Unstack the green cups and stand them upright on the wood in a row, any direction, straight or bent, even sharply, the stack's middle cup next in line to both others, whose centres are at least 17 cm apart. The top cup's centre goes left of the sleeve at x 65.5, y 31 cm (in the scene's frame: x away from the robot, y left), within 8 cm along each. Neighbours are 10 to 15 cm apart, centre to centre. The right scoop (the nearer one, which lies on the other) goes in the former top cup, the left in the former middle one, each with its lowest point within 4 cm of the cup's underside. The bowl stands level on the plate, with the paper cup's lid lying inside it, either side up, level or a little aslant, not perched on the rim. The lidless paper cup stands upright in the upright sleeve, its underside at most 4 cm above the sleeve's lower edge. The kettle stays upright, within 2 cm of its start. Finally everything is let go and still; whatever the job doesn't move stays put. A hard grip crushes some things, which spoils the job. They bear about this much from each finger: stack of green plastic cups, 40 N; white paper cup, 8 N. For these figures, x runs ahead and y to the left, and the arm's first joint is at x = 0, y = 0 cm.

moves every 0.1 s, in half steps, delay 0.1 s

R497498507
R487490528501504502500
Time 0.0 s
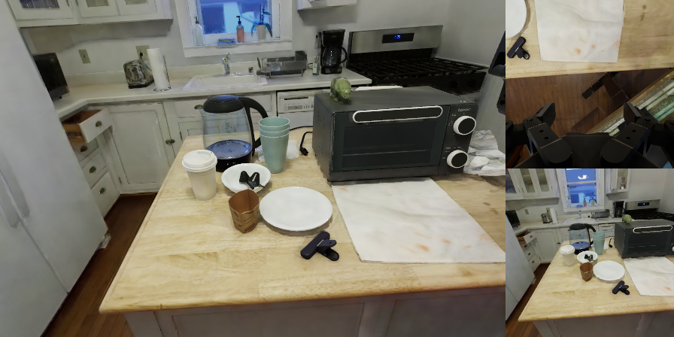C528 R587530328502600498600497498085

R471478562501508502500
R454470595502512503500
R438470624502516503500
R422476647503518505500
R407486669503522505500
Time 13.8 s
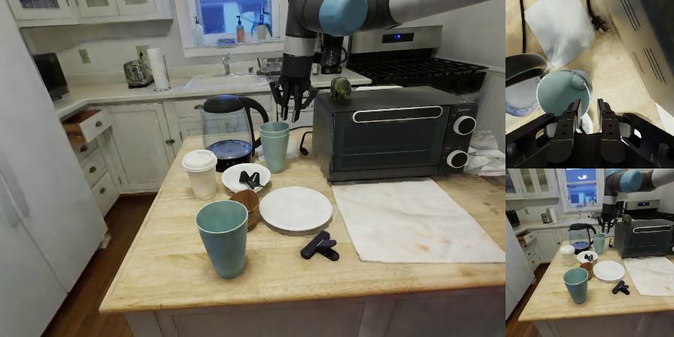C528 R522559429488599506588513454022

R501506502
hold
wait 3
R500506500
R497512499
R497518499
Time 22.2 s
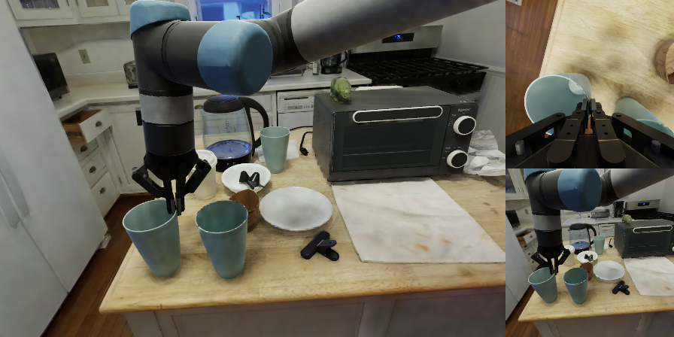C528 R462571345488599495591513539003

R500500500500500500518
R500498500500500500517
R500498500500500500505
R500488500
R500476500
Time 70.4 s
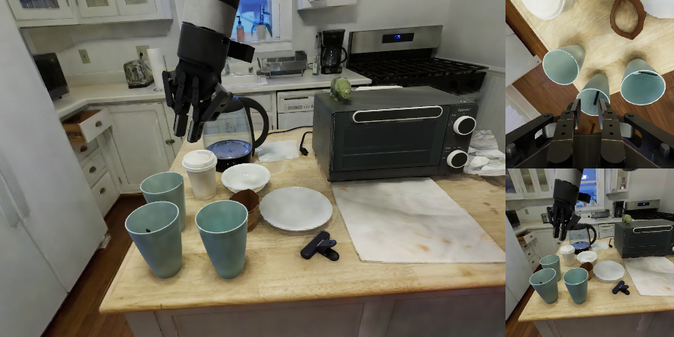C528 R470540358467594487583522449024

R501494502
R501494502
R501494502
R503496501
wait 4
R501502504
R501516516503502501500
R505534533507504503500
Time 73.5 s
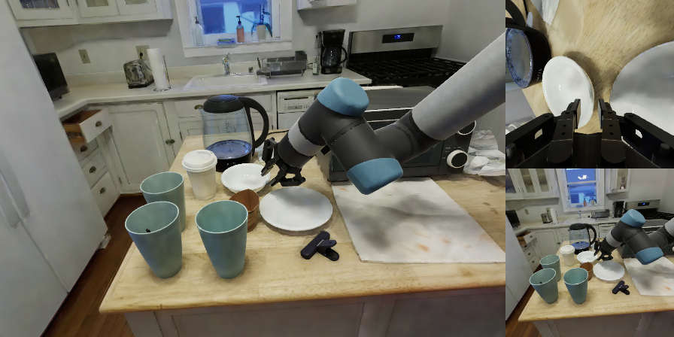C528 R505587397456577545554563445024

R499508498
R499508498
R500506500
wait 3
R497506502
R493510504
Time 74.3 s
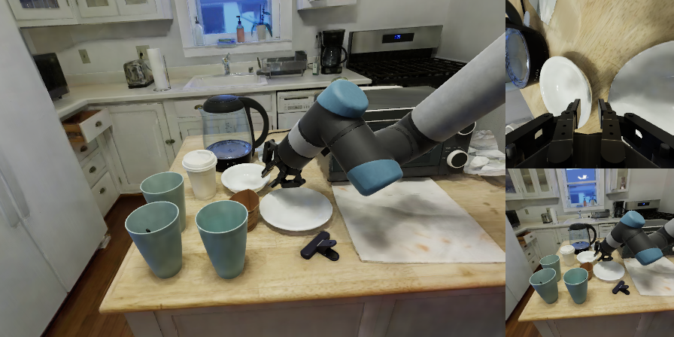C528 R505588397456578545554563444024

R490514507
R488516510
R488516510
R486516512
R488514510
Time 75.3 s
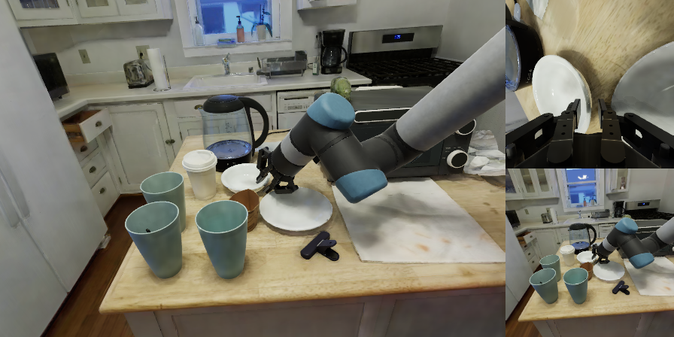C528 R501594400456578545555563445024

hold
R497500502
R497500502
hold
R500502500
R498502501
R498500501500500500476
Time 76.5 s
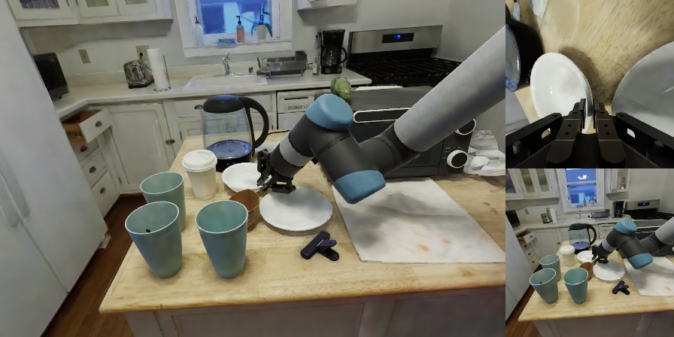C528 R501595400456578545555563445009

R515454476
R520438465
R522442469
R519456478
R511478491
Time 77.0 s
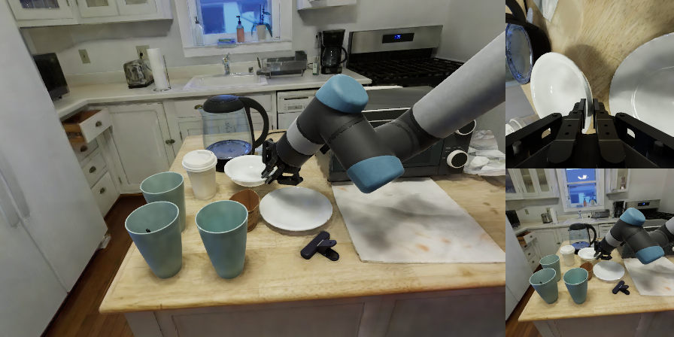C528 R504585394456578545555563444009

R504488495
R500496500
R500496500
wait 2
R512500490
R542504465
R579510431
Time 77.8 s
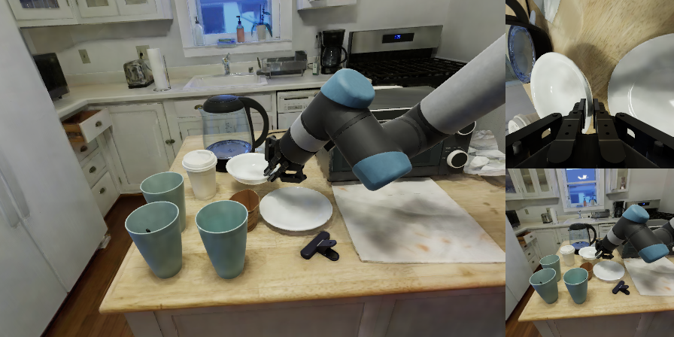C528 R507584392456578545555563444009

R606512402
R611510389
R598506398
R567504430
R530500469
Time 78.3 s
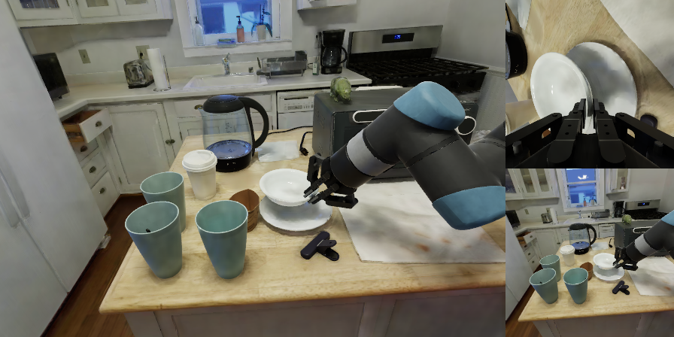C528 R529586371456578544555563444009

R507498493
R499498503
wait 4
R498506501
R498514501
R497520502
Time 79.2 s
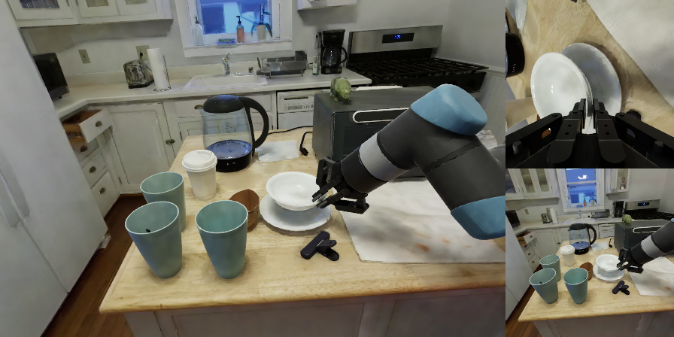C528 R531587368456578545554563445009

R497524502
R497522502
R498522501
R498516501
R497512499
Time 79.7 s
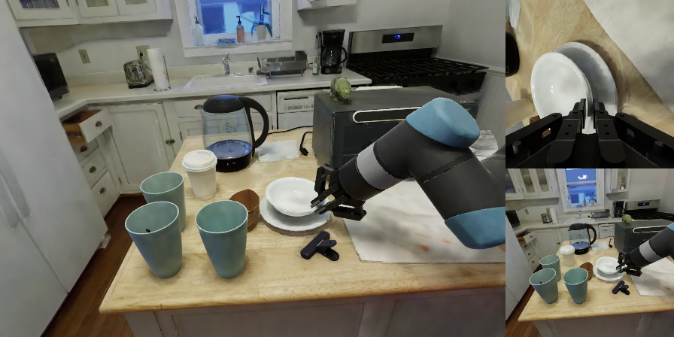C528 R530591369456578545555563445009

R497506499
R499506498
R500504500499502498514
R500502500499502498509
R500500500500500500509
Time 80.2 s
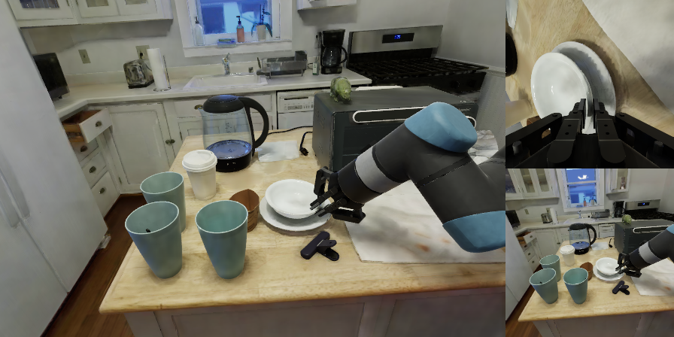C528 R530592369456578545555563444014

hold
R506490494
R513482487
R527452472
R537430461
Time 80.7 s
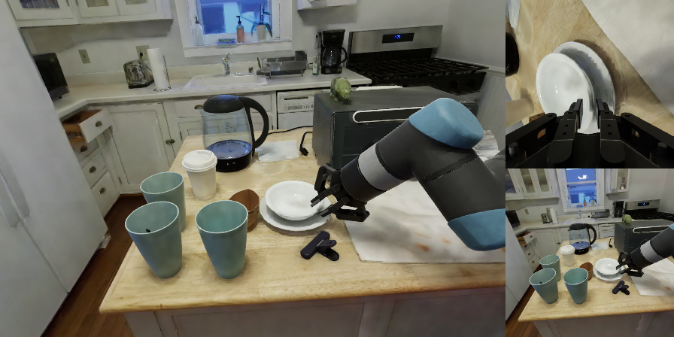C528 R531590367456578545554563445018

R504406481502486492532
R463400510505472485532
R434404531505464482540
R437414532505466485540
R453438524502474489540
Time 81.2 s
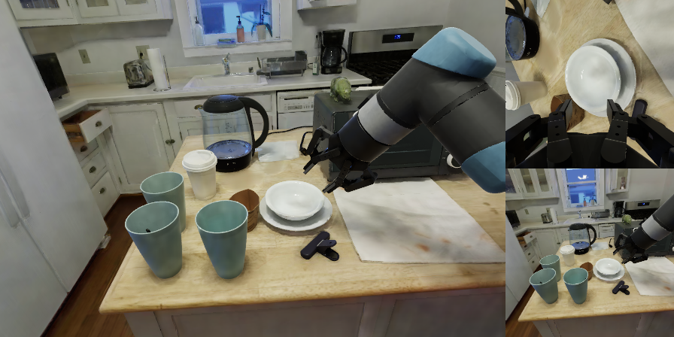C528 R527570367456581539568559455051

R467456515503482493528
R484480505501492497517
R492490503502498499505
hold
hold
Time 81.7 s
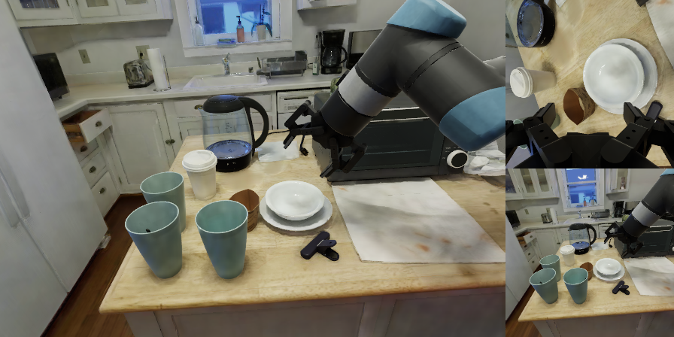C528 R522563370456582536574556463085

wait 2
R497500502500498500500
R489498512501494497500
R476496525502488492500
R461496542504482488500
R449498553505476485500
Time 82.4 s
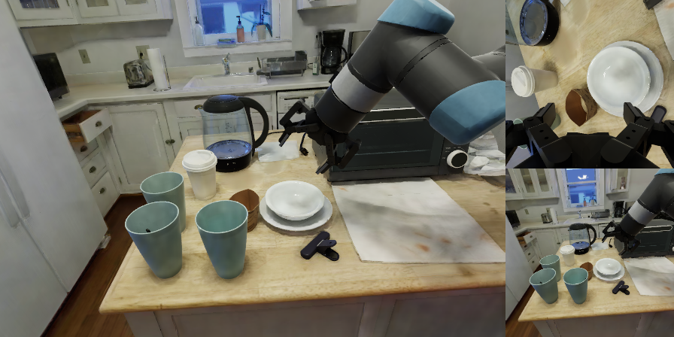C528 R519562373457583535577554467085

R438498562505472482500
R427498567506466477500
R420500572508462476500
R415504570507458474500
R412506570507456474500
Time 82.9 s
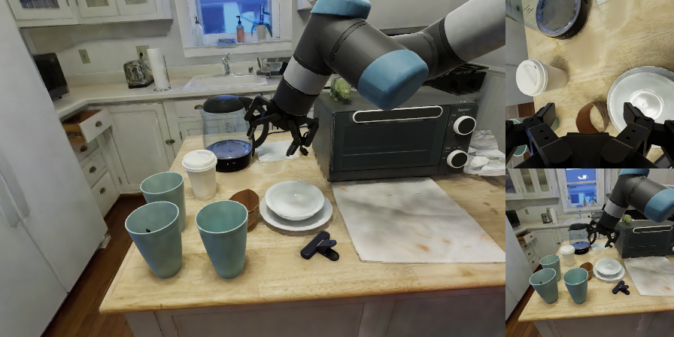C528 R503561388462588529590542491085

R409508565506454472500
R409510558506450472500
R410514549504450473500
R415516542504448473500
R421518533503450476500
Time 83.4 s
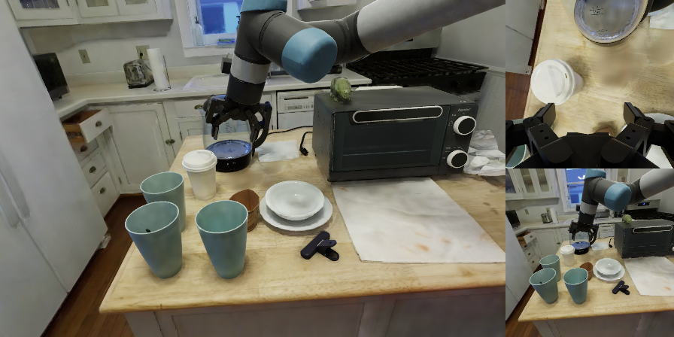C528 R483562401472594520593522529085

R426520522502448477500
R433524515500452478500
R441524508500454478500
R451524501501458480500
R459522496499462484500
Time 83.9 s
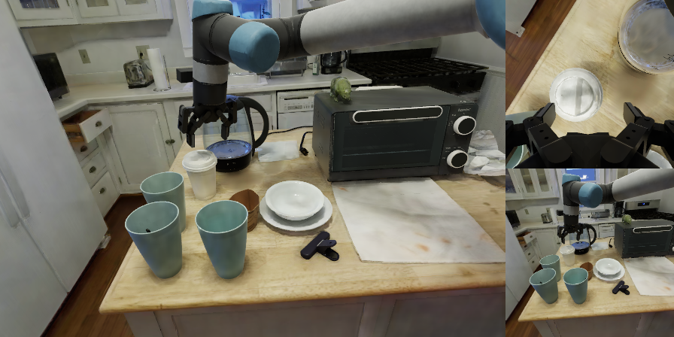C528 R467565405482598512578506563085

R468522495498466487500
R477520494498474489500
R484516494500480493500
R489512495501488494500
R494510499501494497500
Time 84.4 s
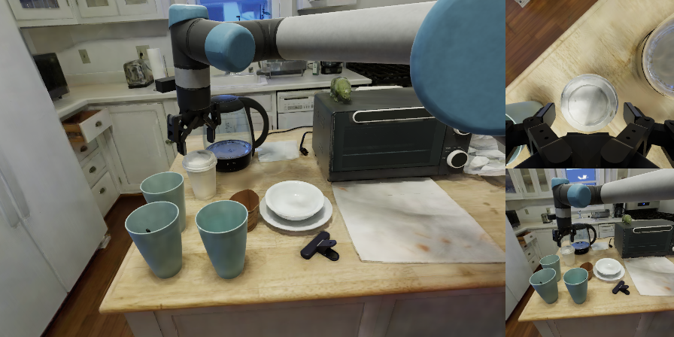C528 R461568404488599509562500578085

R497508499
R500506500
R500506500
R501506502
R500504500
hold
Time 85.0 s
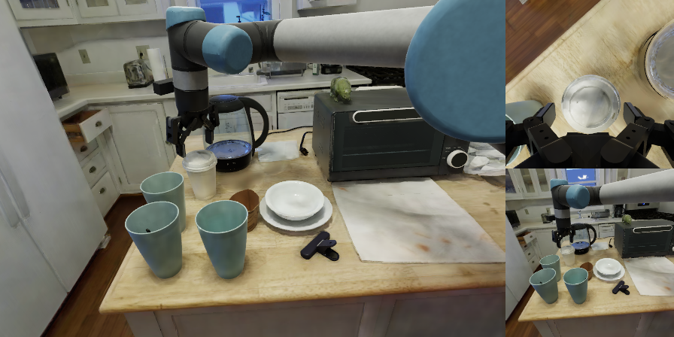C528 R460569404489599509561500579085

hold
R501508502
R503516501
R504524502
R504526502
R502520503
R504520502
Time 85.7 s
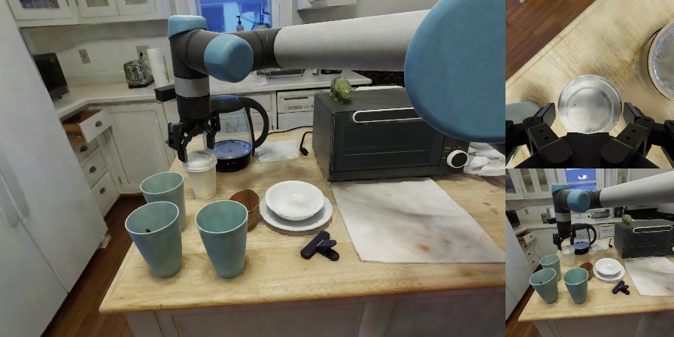C528 R461573404489599509561500579085

R504514502
R503510501
hold
R501504502
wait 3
R503504501
hold
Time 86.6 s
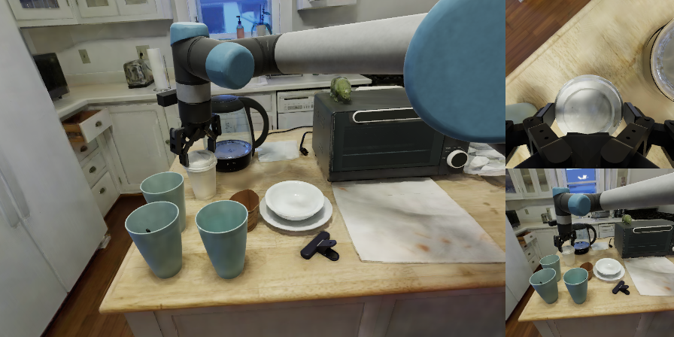C528 R461576404489599509561500579085

hold
R500498500500500500460
R500498500500500500460
R500490500500500500460
R502484499500500500460
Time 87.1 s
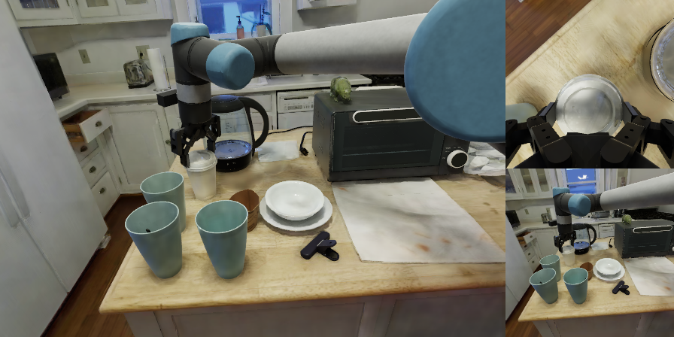C528 R461576404489599509561500579079

R506458498500502500460
R509434496500506500460
R525422491500514500490
R538426485500522500490
R536444486501520502490
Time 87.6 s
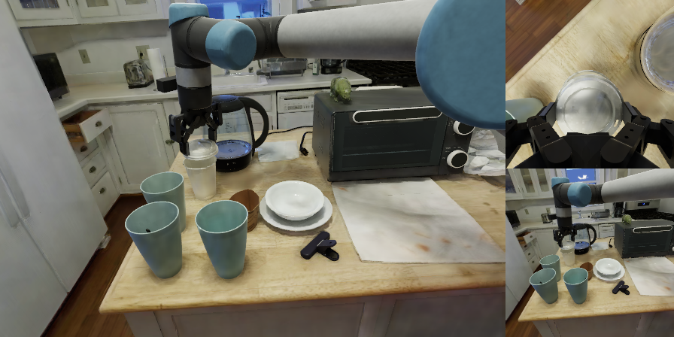C528 R464566403490599509565500576079

R525460491501514502490
R511478498
R504486499
R500490500
R500492500
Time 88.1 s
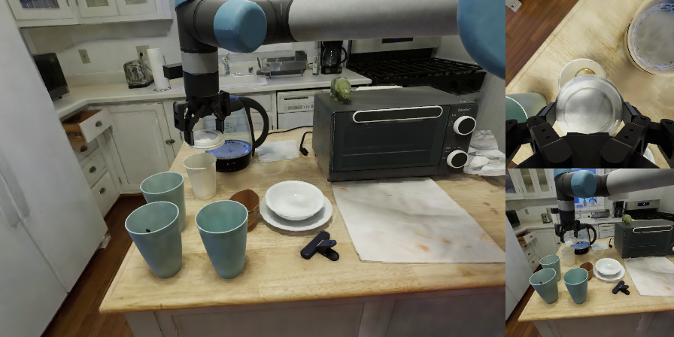C528 R468561402490599509571500571079

R500492500
R500492500
R500494500
R500496500
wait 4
R503502501
R514508500
R529516500
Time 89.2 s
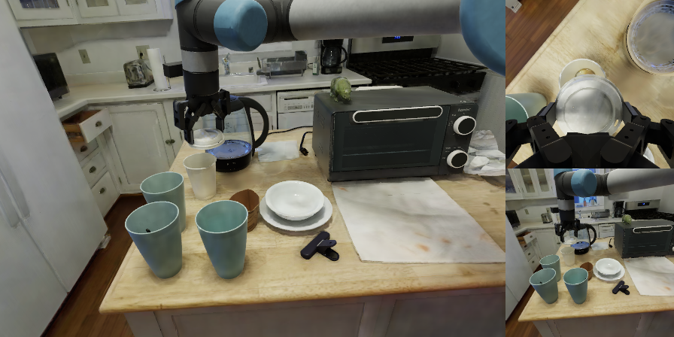C528 R468560402490599510571500570079

R547524498
R562532495
R576540488
R588546481
R597548470
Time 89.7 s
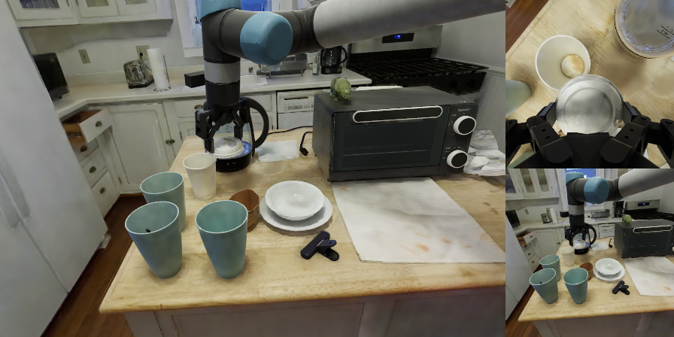C528 R481567400490599510571500570079

R603550461
R607552451
R605552445
R600548441
R590542441
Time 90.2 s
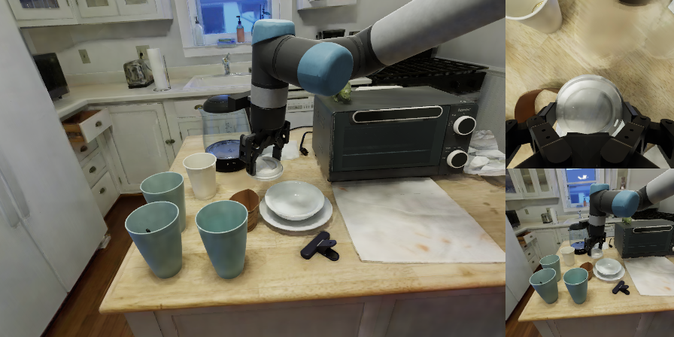C528 R505578390490599510571500570079

R577536447
R558528457
R535518473
R514508488
R502504496
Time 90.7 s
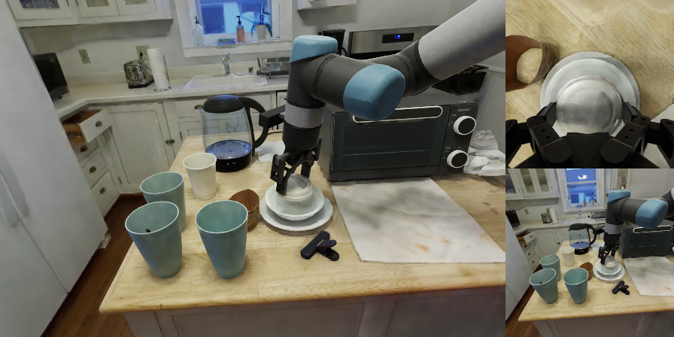C528 R519585381490599510571500570079

hold
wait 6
R502510499
R502516499
R501524502
R501526502
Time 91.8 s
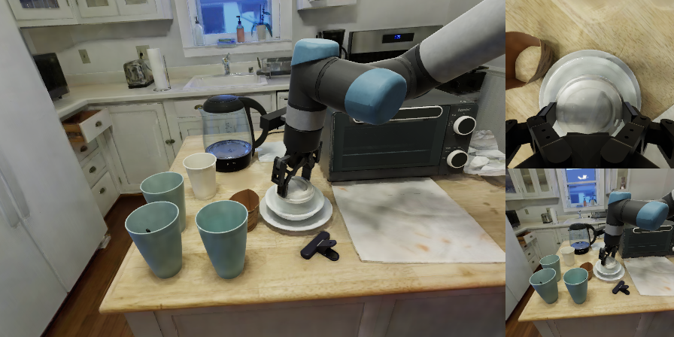C528 R519586380490599510571500570079

R501530502
R500528500
R500528500
R500524500
R502520499
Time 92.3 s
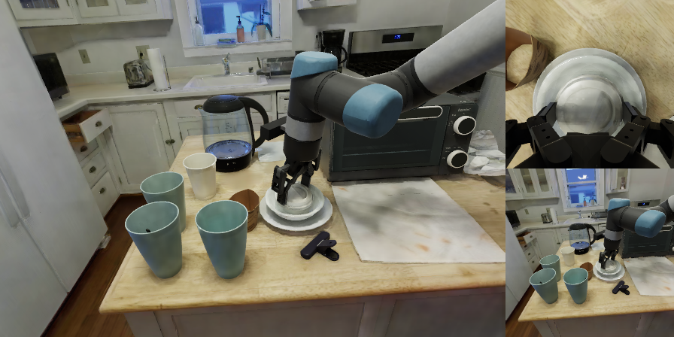C528 R519592381490599510571500571079

R502514499
R502510499
R500508500
R500506500500502500514
R500504500500502500506
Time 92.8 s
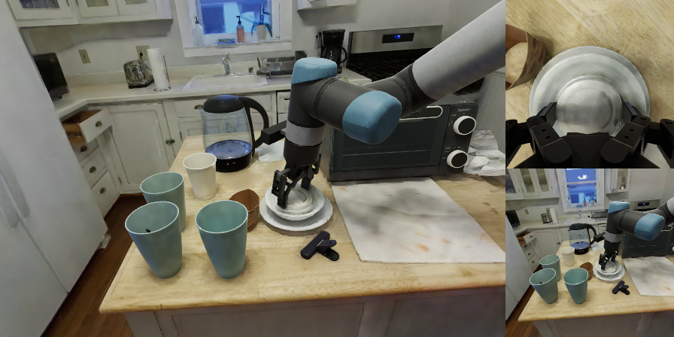C528 R519594380490599510571500570079

R502502499500502500506
R502500499
R500488500
R501476502
R492444505500504500494
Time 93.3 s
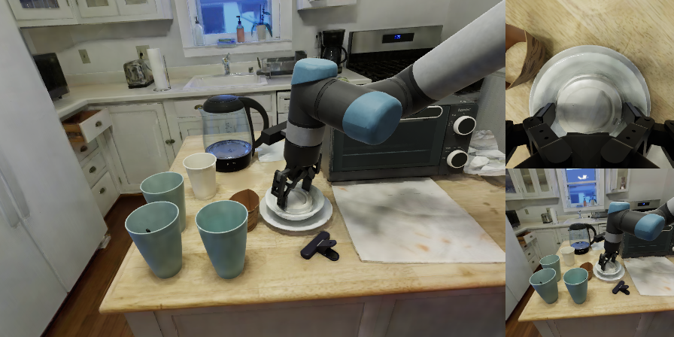C528 R520593380490599510571500570085

R484422508500506500494
R453410524497520502467
R429418534495532503472
R417428540495538503460
R423438536495534503468
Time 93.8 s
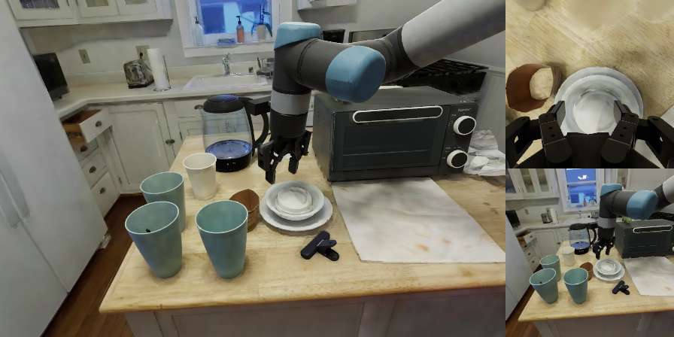C528 R511578385491599508580503559055

R445458526497524502473
R463472517497516502487
R484488505498506501494
R492494503
hold
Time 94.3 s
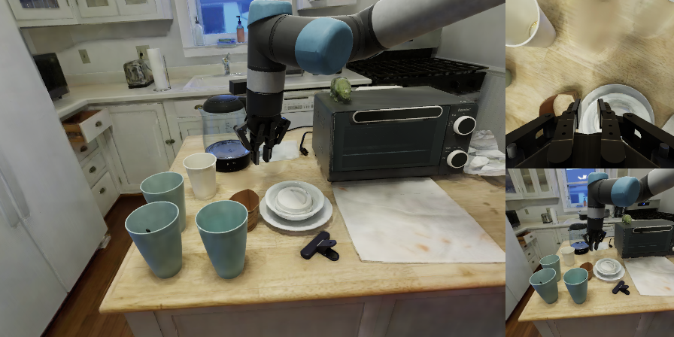C528 R501570389490599507588505547022

hold
R493498504500504500500
R482498512498512501500
R462496522497524502500
R444496532495534503500
R432496538493542504500
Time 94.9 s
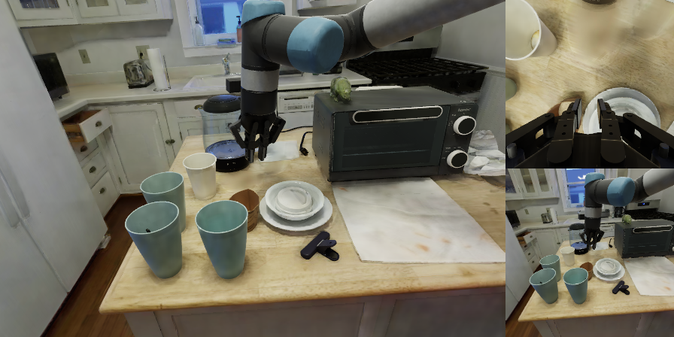C528 R497569392490599507592507538022

R424498538491548504500
R423498536489550505500
R424502531489550505500
R433504525491546504500
R443506518492542503500
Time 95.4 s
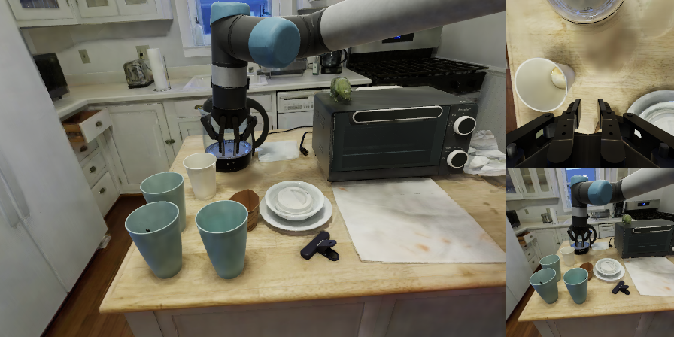C528 R480569400488599504599512501022

R457504514494532502500
R471504507496520501500
R487502502497508499500
R497502499
hold
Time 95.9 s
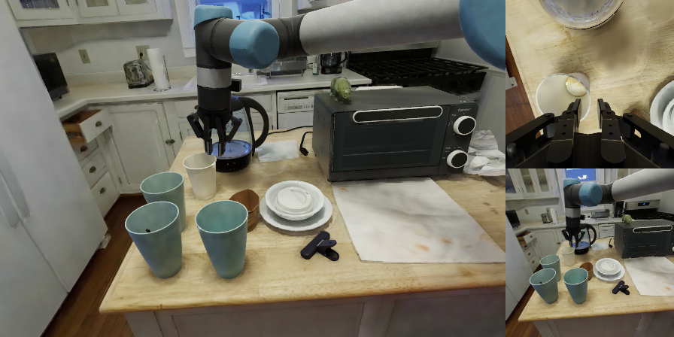C528 R472569402488599502598512482022

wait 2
R498508501
R497514499
R497522499
R497524499
R499518498
R499516498
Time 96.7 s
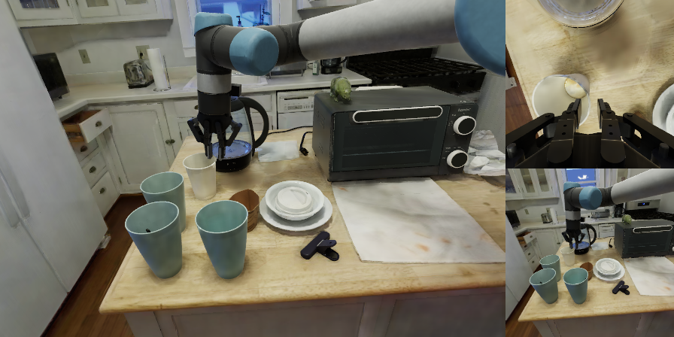C528 R472573403488599502598512482022

R499518498
R497516499
R497516499
R499516498
R499516498
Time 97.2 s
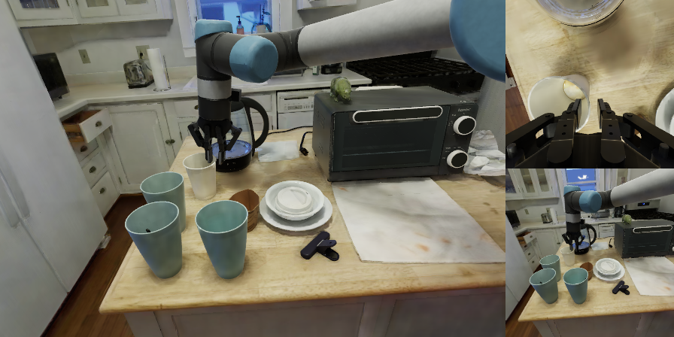C528 R472576403488599502598512482022

R498512497
R499510498
R499508498
R499508498
R499508498
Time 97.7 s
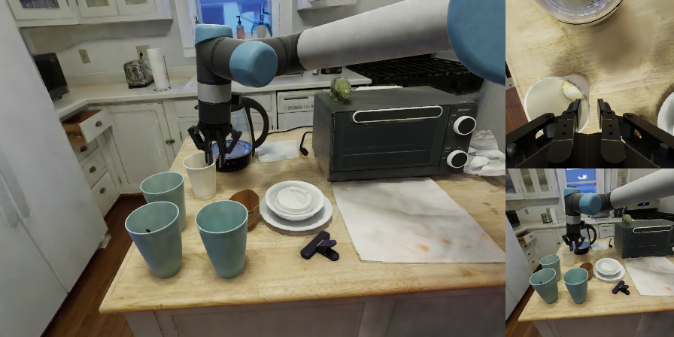C528 R471577402488599502598512482022

R500506500
R500504500500500500487
R500504500500500500487
R500504500500500500490
hold
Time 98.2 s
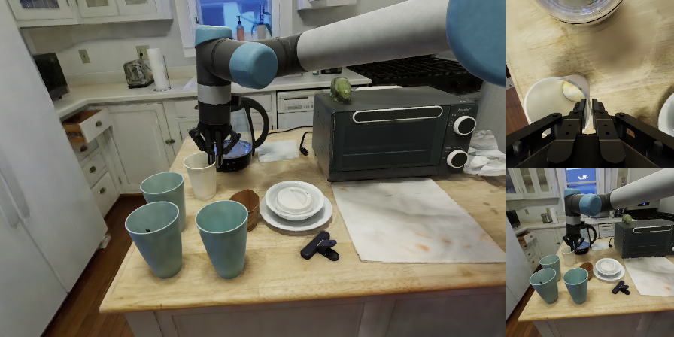C528 R471578402488599502598512482009

R500502500501500504500
R500500500501500509500
R500498500503500519500
R500492500506500527500
R501488502507500536500
